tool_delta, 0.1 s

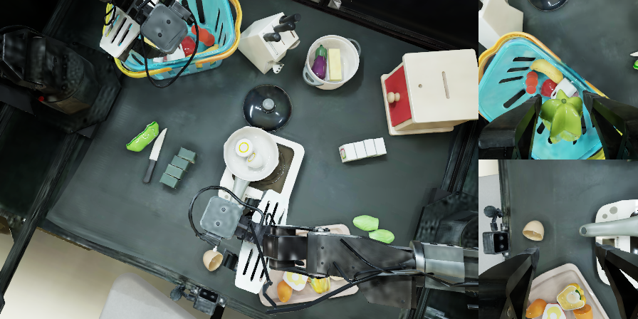R -4 566 -51, -48 87 3, 36 17 92, 60. L -122 511 293, 35 94 3, -57 24 -79, 45. Camera 706, 1 99 15, 100 -1 0

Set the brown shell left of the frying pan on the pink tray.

R497473524494479500502 L462492502487484505496
